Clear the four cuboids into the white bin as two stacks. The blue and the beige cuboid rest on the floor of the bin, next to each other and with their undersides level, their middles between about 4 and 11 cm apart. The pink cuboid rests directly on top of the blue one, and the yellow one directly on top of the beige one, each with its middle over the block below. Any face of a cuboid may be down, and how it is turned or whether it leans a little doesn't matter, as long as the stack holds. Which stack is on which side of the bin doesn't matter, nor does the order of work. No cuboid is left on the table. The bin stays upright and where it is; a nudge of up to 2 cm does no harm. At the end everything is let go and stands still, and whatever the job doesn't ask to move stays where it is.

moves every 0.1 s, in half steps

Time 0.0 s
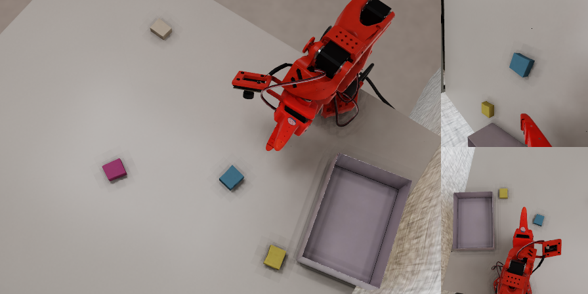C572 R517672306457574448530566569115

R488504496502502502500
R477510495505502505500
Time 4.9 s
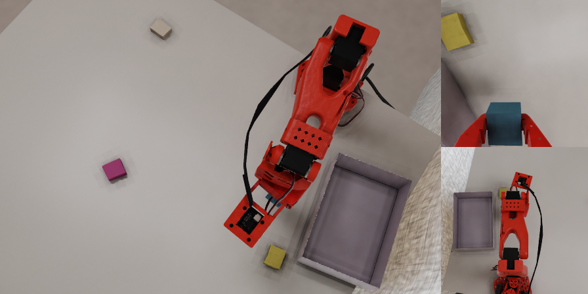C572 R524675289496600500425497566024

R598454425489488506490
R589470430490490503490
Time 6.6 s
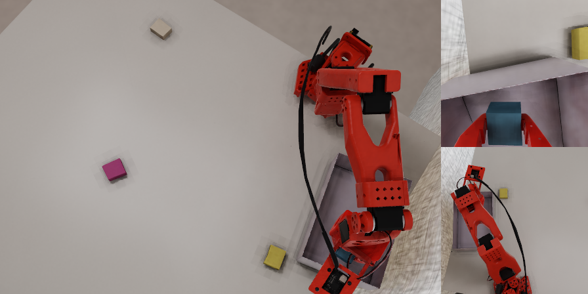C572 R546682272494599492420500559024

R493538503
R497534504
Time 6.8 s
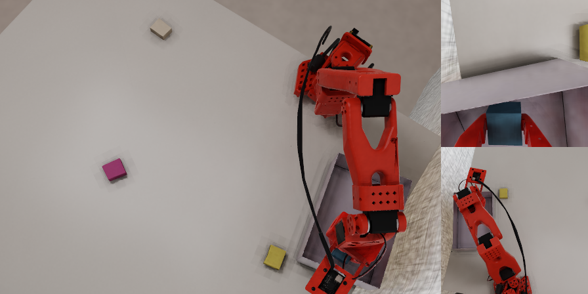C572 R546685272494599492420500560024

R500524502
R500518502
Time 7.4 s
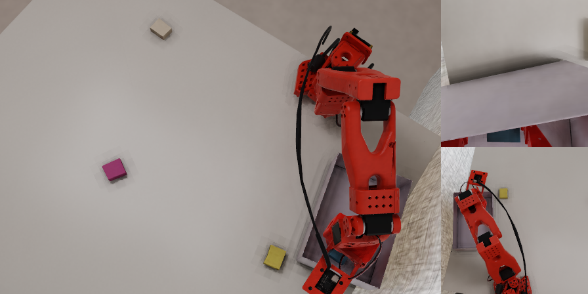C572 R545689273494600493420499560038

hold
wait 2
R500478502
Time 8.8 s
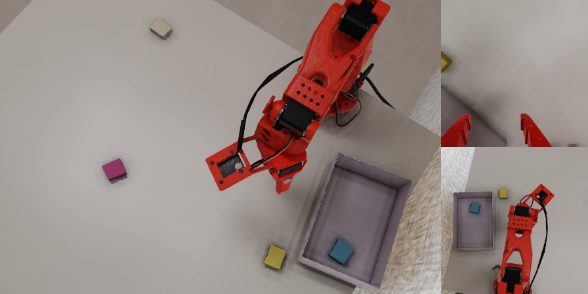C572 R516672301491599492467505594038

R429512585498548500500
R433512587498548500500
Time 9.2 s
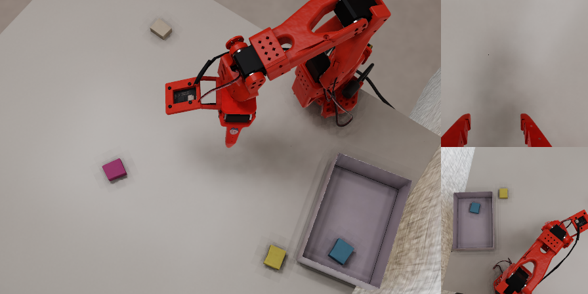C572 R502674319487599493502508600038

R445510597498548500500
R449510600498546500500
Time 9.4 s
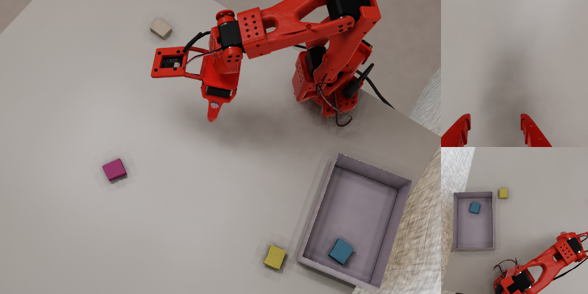C572 R497675330487599495520508598038

R447508601500544502500
R449510604500542502500
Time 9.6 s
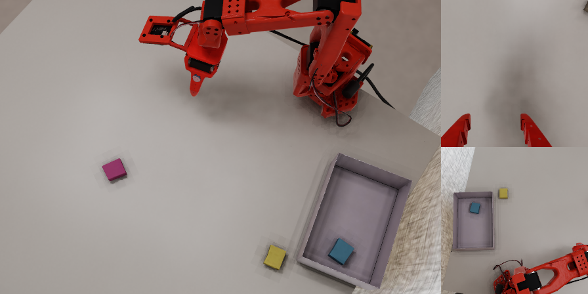C572 R491677340487599496536508593038

R448508608500540502500
R446506607500536502500
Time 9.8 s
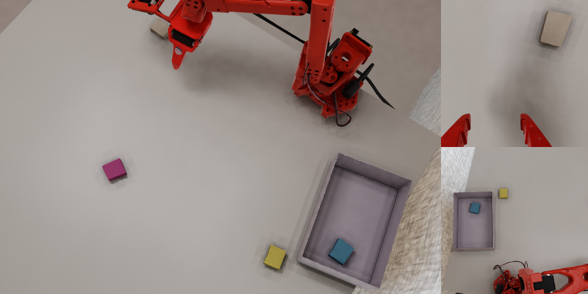C572 R485678352485599498549509587038

R448506606500532502500
R463508588500524502500
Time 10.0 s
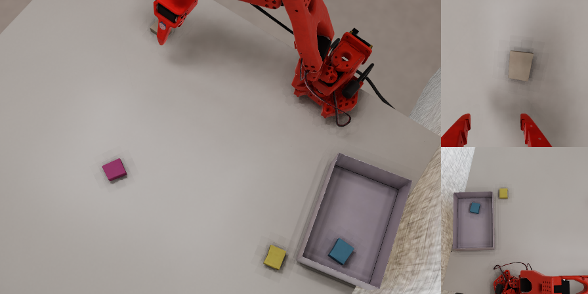C572 R480679362485599499559509581038

R476506571500518502500
R482514538500508500500
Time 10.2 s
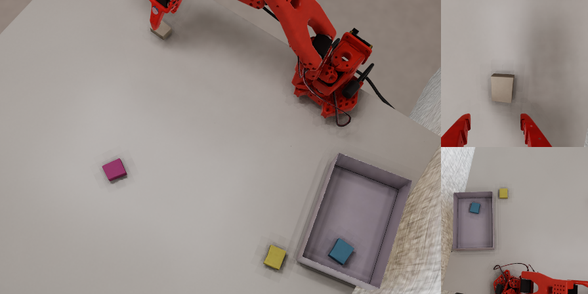C572 R477680368485599500563509577038

R486522512
R494514499
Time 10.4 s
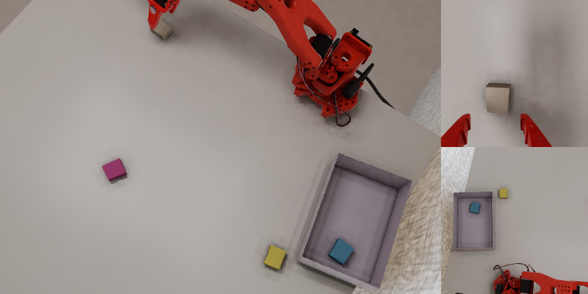C572 R477683369486599500563509577038

hold
hold
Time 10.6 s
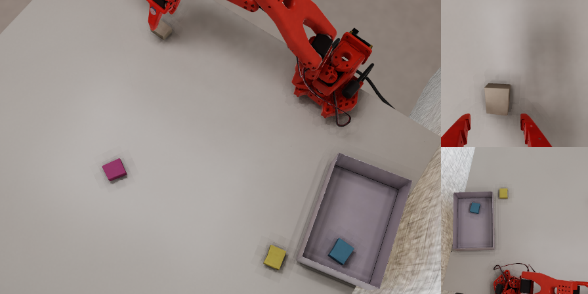C572 R477683369486599499563509577038

hold
R498510498
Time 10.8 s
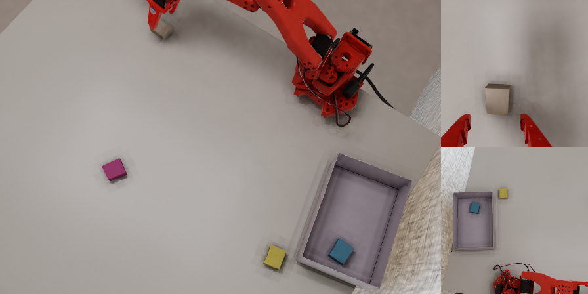C572 R476683369485599500563509577038

R497522493500498500500
R499528494
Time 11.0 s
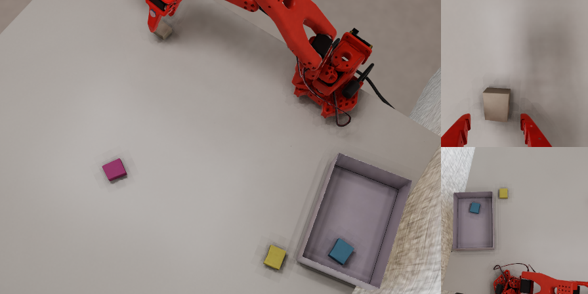C572 R476685369485599500563510577038

R498526498
R500522498
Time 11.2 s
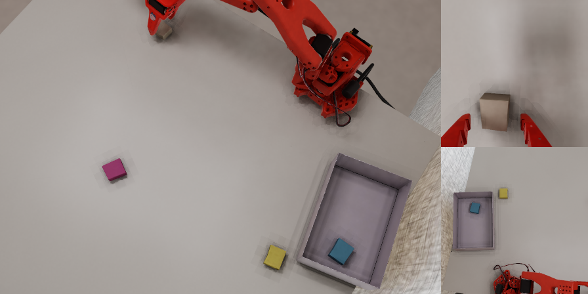C572 R476687369485599500563510577038

R500516498
R501510496500500500474
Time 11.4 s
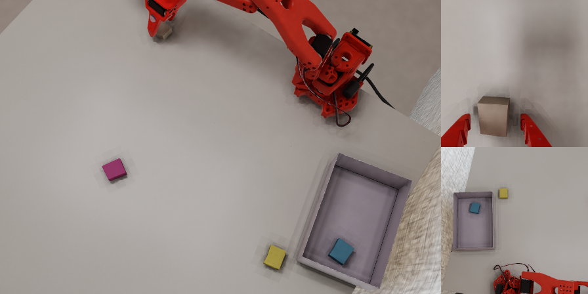C572 R476689369485599500563510577034

R501506496500498500474
R502502498500498498482
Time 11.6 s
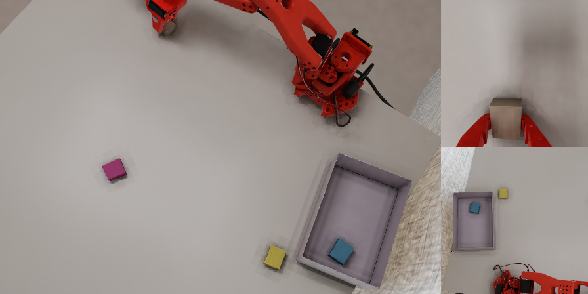C572 R476689369485599500563510577023

R502502498498500498490
R500500498500500500490
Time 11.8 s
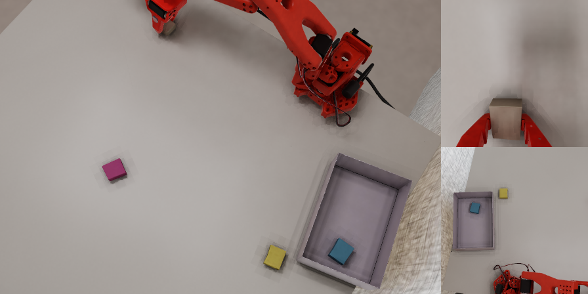C572 R476689369485599500563510577023

R500500500500500500490
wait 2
R503482494
R507464491
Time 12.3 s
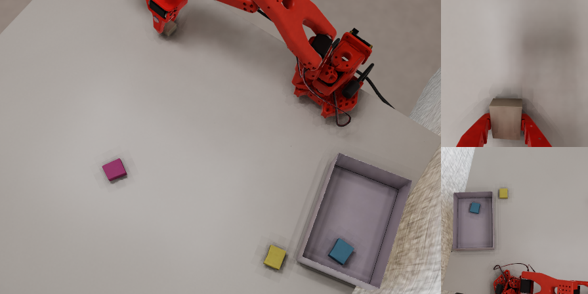C572 R476688368486599500563509577023

R524460463498496498490
R533462438498494498490
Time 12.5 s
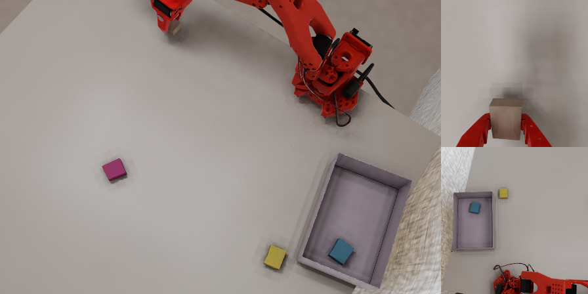C572 R479683364487599499561509579023

R545476410496492497490
R554484395496490497490
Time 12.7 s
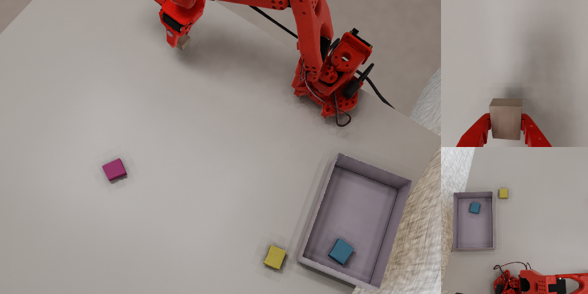C572 R484680354487599498559510580023

R561490386497486495490
R561488388497488495490
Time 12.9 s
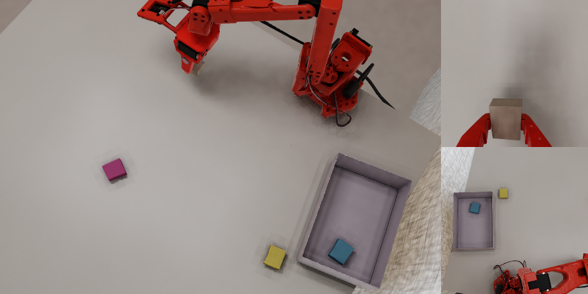C572 R491679341489599496556510583023

R559486387498488498490
R560488392499486496490
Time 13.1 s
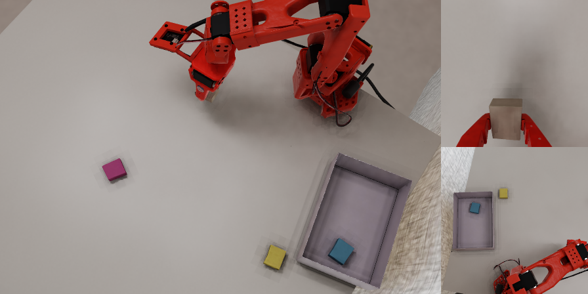C572 R496677329489599495552511585023

R566488394499484494490
R572486397501484494490
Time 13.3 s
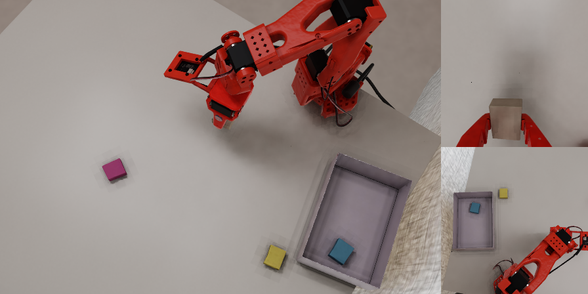C572 R503676318491599494548510587023

R582484407503484494490
R591484416503484496490
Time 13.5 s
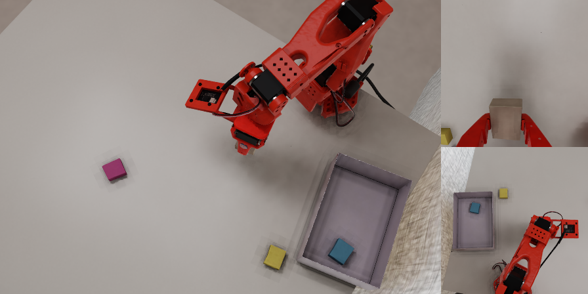C572 R513674308493600495543508590023

R599484428504486499490
R606482437504486499490
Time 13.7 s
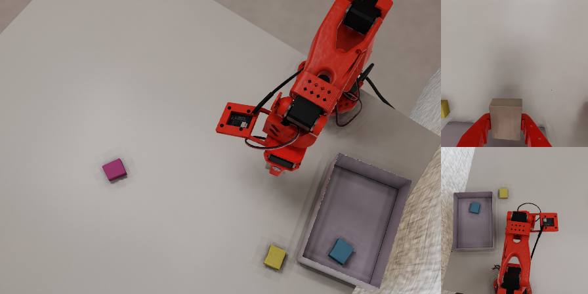C572 R524673301494600496539506592023

R611486445504486501490
R616490452504486503490
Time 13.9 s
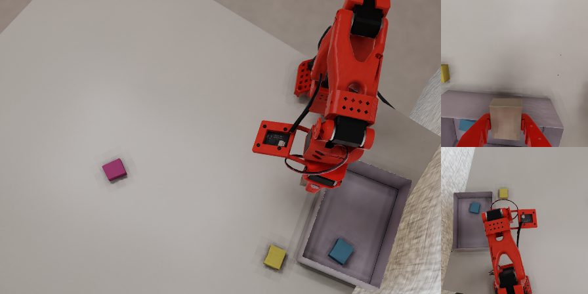C572 R536671295494600497535505594023

R609512461504484503490
R602530464502484502490
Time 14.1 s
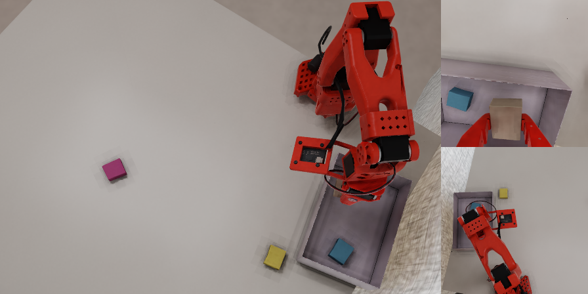C572 R547674292493600500529502596023

R556540476500494502490
R510542487496502499490
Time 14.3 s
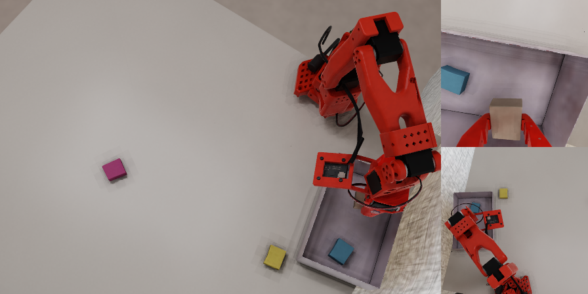C572 R553678289493600498526504597023

R496526497
R498506502
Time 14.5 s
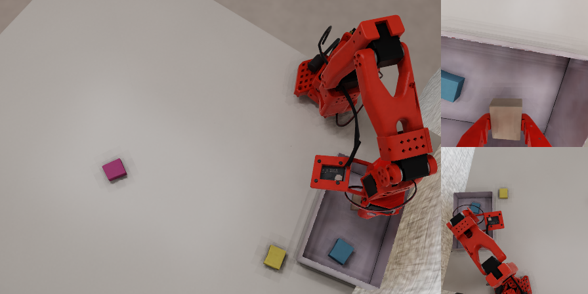C572 R552680289493600498526504596023

hold
hold
R496518497
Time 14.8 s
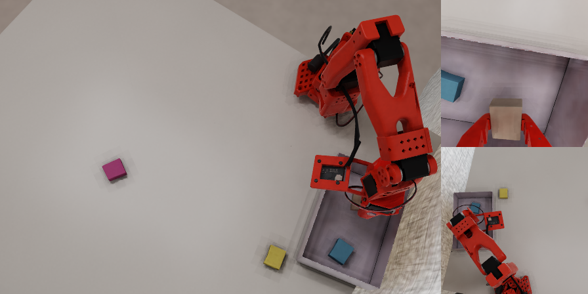C572 R552680289493600497526504596023

R497536495500504500490
R494540499
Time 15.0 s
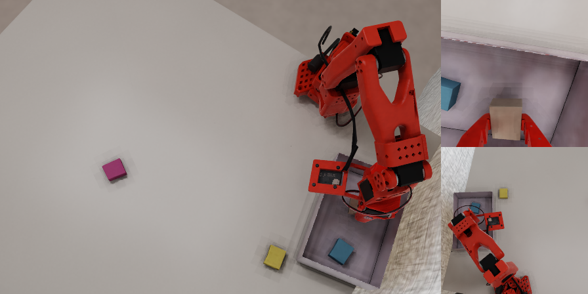C572 R552684288493600498527504596023

R496532499
R496522499
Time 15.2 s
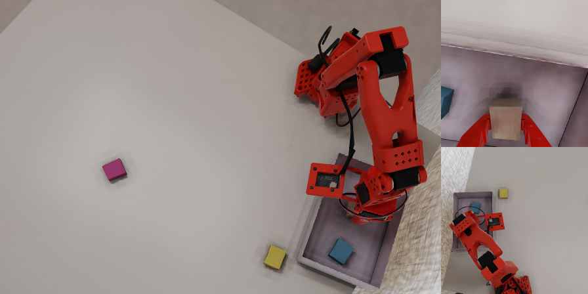C572 R552687288493600498527504596023

R498514502
R498508502500500500515
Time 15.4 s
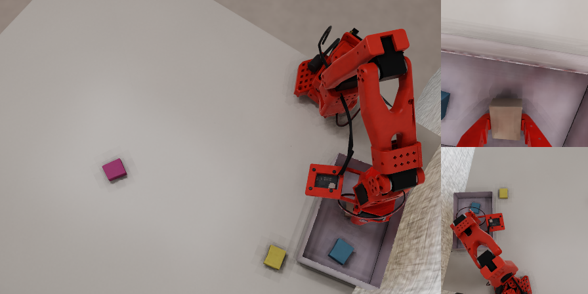C572 R552688288493600498527504596024

R498504502500500500515
R498502502500500500512
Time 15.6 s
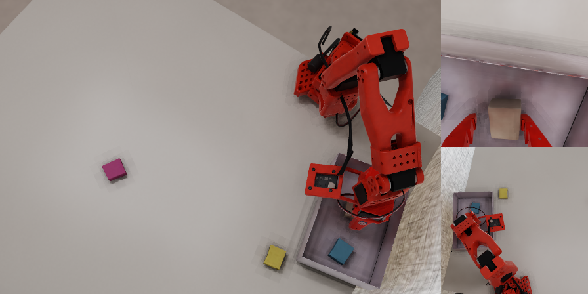C572 R552689288493600498528504596035

hold
hold
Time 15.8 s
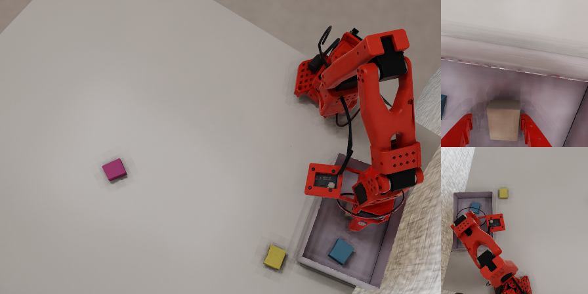C572 R552689289493600498528504596037

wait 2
R502476502
R503454505
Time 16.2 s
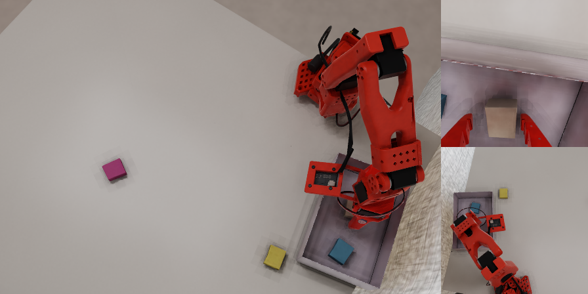C572 R552686289493600499528503596037

R495428503496492499500
R490410501492486499500
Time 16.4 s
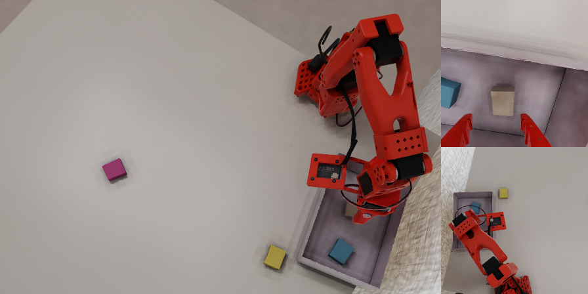C572 R551678290493600498526504597037

R448432509488482498500
R411460517486478502500
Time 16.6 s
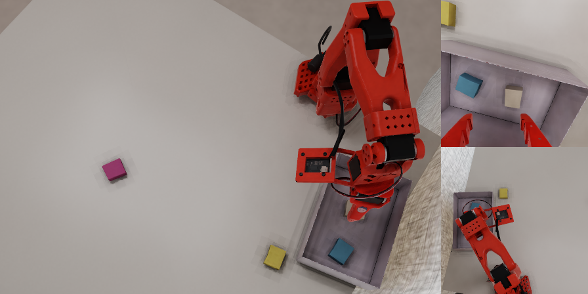C572 R544671290494599490517511598037

R389492528491478507500
R383508529490476515500
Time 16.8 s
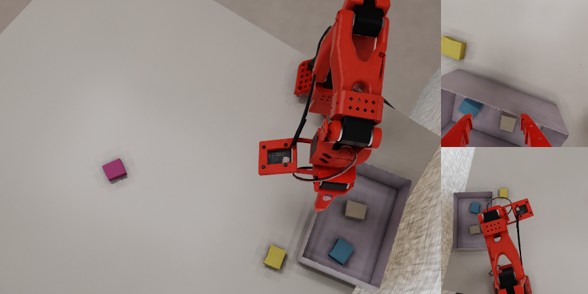C572 R531671293492599487508514599037

R381514527489474519500
R383514525492474525500
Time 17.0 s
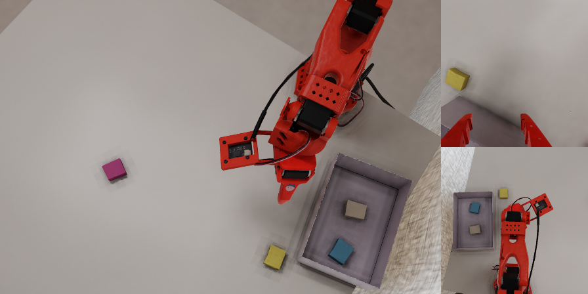C572 R518672295485597480495520598037

R383514525498474528505
R385518528504474527505
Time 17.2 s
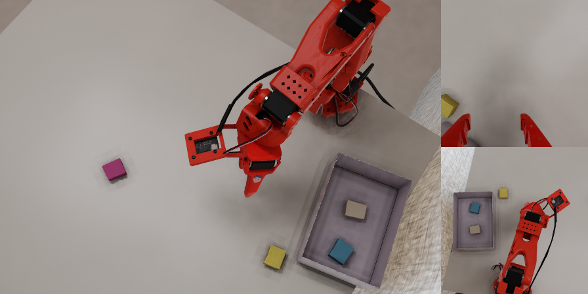C572 R506674298477595479483518597039

R381512523506476529500
R379510523508478529500
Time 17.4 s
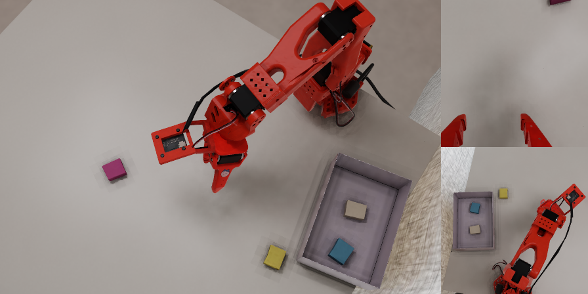C572 R493676301470593479473513595041

R375510524508480529500
R373512524510482528500
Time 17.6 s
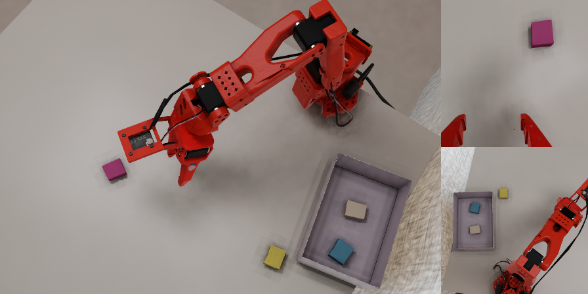C572 R480678304462590480464506593041

R381510527511488524500
R388508530509494520500
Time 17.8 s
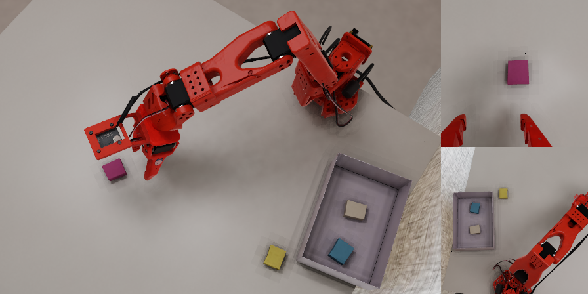C572 R467679306455587481461500592041

R429516514506494511500
R467524493503492507500
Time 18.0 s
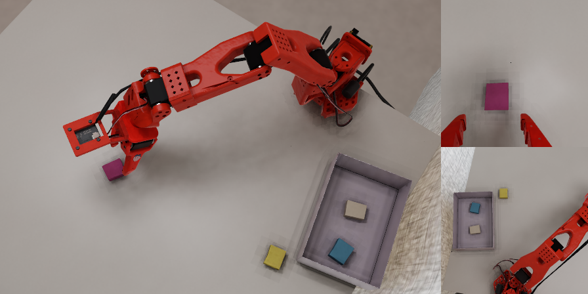C572 R460681308452586482459497591041

R489516490502494502500
R499502494
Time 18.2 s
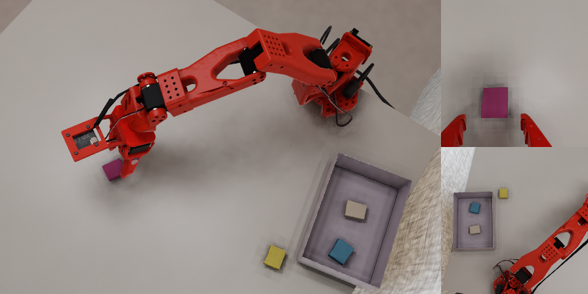C572 R460683307453586482459496591041

R501498494
R501498496
R501496496
R501496496
hold
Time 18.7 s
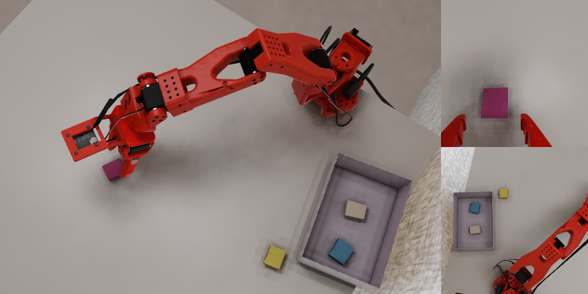C572 R460683307453586482458496591041

hold
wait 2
R498512498500498500500
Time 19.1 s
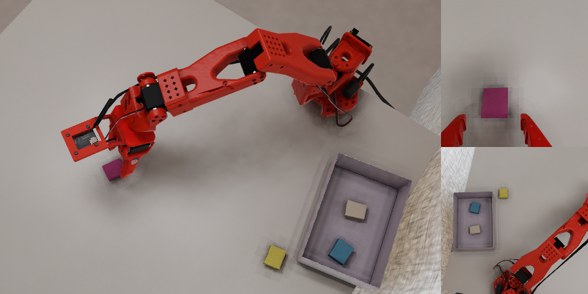C572 R460683307453586482458496591041

R495524493502496500500
R495530493
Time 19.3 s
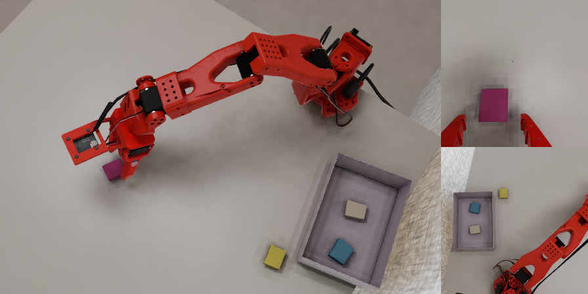C572 R459686307454587482457496590041

R493524493502496502500
R493514495
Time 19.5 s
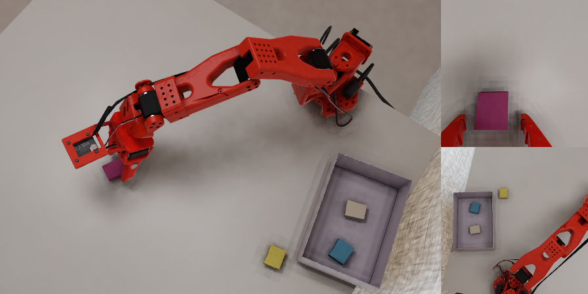C572 R459688307454587482456495590041

R495512495
R495504495500500502472
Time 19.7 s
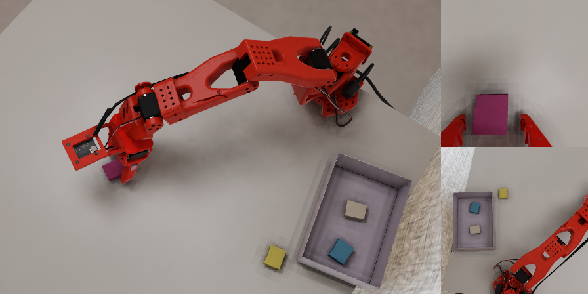C572 R458689306453587482456495590037

R499502496500500502472
R499500496500500502481
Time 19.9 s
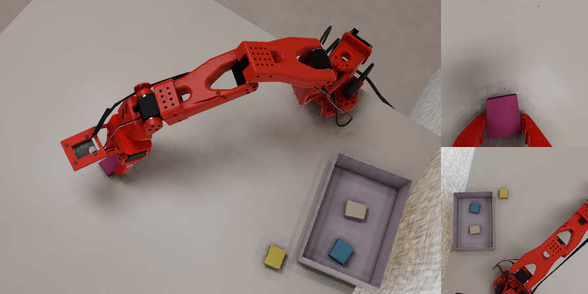C572 R458689306453586482456495590026

R502504498500500498488
R502502498500500500488
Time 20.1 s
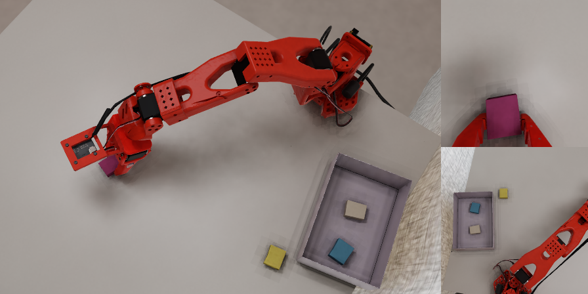C572 R458689306453586482456495590026

R502502498500500500488
hold
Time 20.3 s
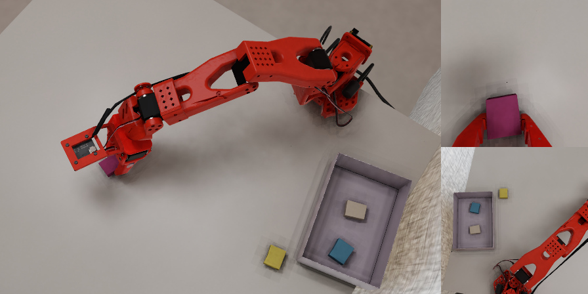C572 R458689306453586482456495590026

hold
hold
